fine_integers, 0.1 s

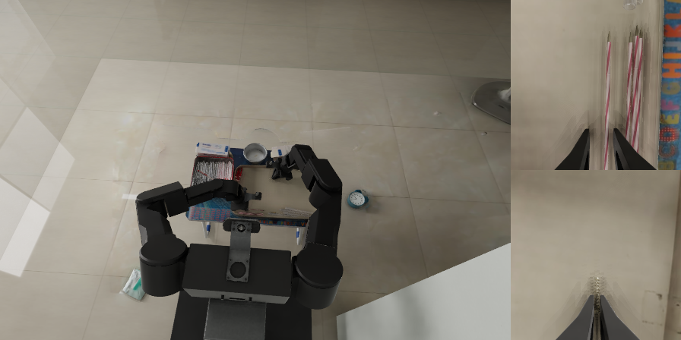R 544 -100 12, -10 50 -86, 98 19 0, 5. L 379 21 12, 0 -35 -94, -100 -2 1, 19. Camera -180 -43 1248, 52 2 -85, 7 -100 1
54404,-10047,1188,-17063,-20771,-4765,478,37908,2089,1188,20510,-20023,3639,1896

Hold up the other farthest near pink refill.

54406,-10046,1189,-17063,-20776,-4762,0,37788,1929,1088,20484,-20057,3623,860
